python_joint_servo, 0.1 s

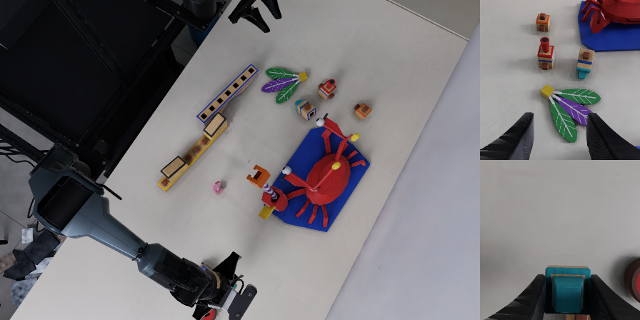R joints 1 124 -94 4 47 -4, 497 -315 87, 32 1 -95, 0 -100 -1, 30. L joints -4 38 -26 -8 31 9, 232 279 204, 77 -7 -63, -10 -99 -1, 43. Camera 453 -195 964, -12 18 -98, 84 55 0
right.servo_j([0.009, 2.168, -1.632, 0.070, 0.813, -0.065])
right.gripper.move(0.030)
left.servo_j([-0.072, 0.661, -0.450, -0.140, 0.539, 0.154])
left.gripper.move(0.043)

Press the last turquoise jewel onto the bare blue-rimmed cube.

right.servo_j([0.013, 2.044, -1.460, 0.054, 0.739, -0.023])
right.gripper.move(0.000)
left.gripper.move(0.044)
